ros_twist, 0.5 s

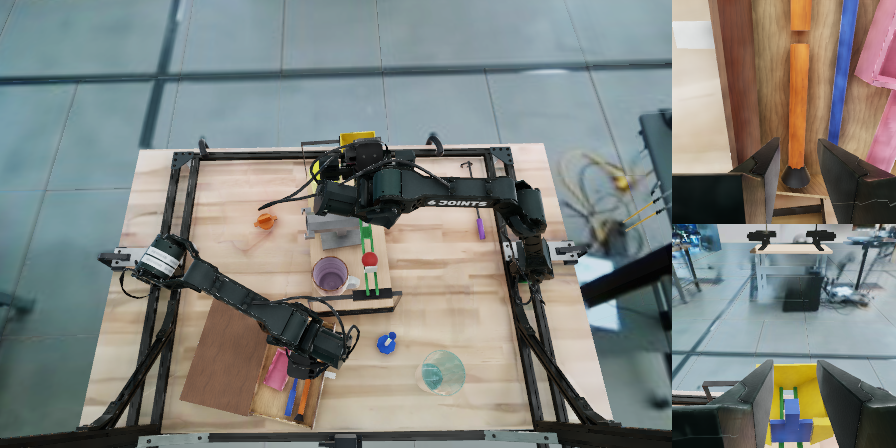R 189 -42 322, 96 6 -27, 6 -100 0, 27. L -167 71 45, 3 -15 -99, 22 97 -14, 25. Camera -304 5 1036, 40 1 -92, -1 -100 -2

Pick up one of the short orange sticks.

right_twist: {linear: {x: 0.000, y: 0.000, z: 0.000}, angular: {x: 0.00, y: 0.00, z: 0.00}}
right_gripper: {position: 0.028}
left_twist: {linear: {x: 0.002, y: -0.005, z: -0.037}, angular: {x: 0.01, y: -0.01, z: 0.00}}
left_gripper: {position: 0.000}
